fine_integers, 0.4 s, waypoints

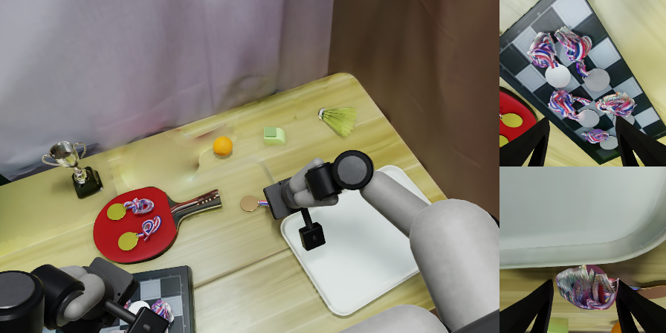R 394 -171 17, 41 -1 -91, 0 100 -1, 51. L 255 201 155, 0 1 -100, -64 77 0, 57. Camera 19 72 825, 50 -22 -84, -40 -92 0
39407,-17075,1706,-7,27195,-73,5138,25516,20061,15499,-10667,29471,109,5671

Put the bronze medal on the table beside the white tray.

39385,-17017,1371,8,27180,-48,4572,25511,20076,15489,-10684,29468,125,5800
